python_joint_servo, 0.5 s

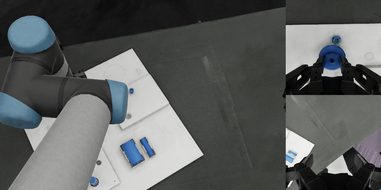R joints -204 -118 116 -89 -91 17, 325 -254 320, 1 -2 -100, -66 -75 0, 85. L joints -199 -65 105 -130 -90 -35, 590 186 56, 0 0 -100, 27 -96 0, 31. Camera 239 64 777, 39 -10 -91, -24 -97 0
right.servo_j([-3.569, -2.055, 2.016, -1.546, -1.584, 0.302])
right.gripper.move(0.085)
left.servo_j([-3.479, -1.132, 1.839, -2.276, -1.567, -0.608])
left.gripper.move(0.031)

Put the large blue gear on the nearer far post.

left.servo_j([-3.479, -1.118, 1.847, -2.296, -1.567, -0.608])
left.gripper.move(0.000)
